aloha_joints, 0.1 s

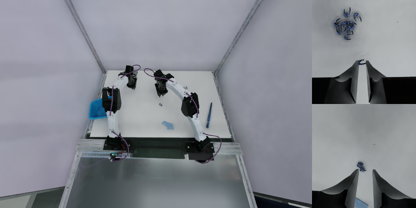R joints 35 137 131 -65 2 13, 415 -11 80, 26 16 -95, 38 -92 -5, 29. L joints -8 126 104 -40 1 2, 505 240 57, 45 -8 -89, -17 -99 1, 18. Camera -161 13 952, 49 2 -87, 3 -100 0
[-0.135, 2.198, 1.822, -0.696, 0.026, 0.031, 0.19, 0.614, 2.398, 2.284, -1.131, 0.032, 0.229, 0.31]

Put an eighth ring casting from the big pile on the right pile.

[-0.072, 2.214, 1.861, -0.663, 0.070, 0.126, 0.00, 0.666, 2.502, 2.389, -1.258, 0.051, 0.338, 0.31]
